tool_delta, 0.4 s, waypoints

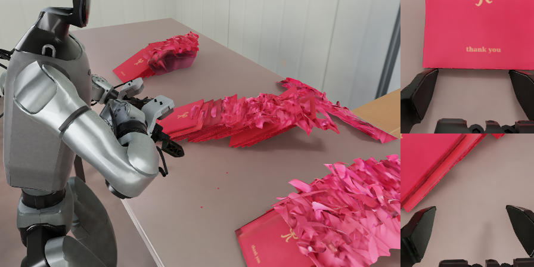R -72 484 745, 54 71 45, 66 -2 -75, 82. L -135 513 910, 83 54 -13, -15 0 -99, 82. Camera 522, 0 52 86, 100 0 0

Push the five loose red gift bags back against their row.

R494498510500499500500 L519501536501498498500
